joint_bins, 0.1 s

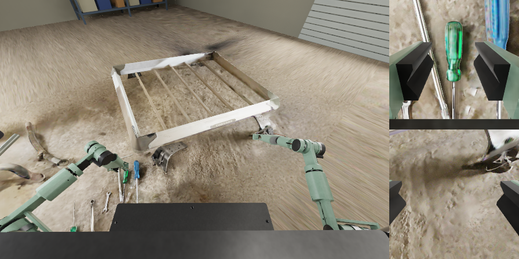R joints 108 -88 -67 -80 14 53 -7, 724 -424 212, 72 2 -69, -2 -100 -5, 75. L joints 72 85 -71 -80 -12 80 -43, 559 422 100, 21 3 -98, 16 -99 0, 38. Torso joints 86. Base. Camera 105 -1 957, 67 -1 -74, -1 -100 1

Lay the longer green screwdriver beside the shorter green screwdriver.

128 128 128 128 128 128 128 255 128 128 128 128 128 128 128 135 128 128 128 128
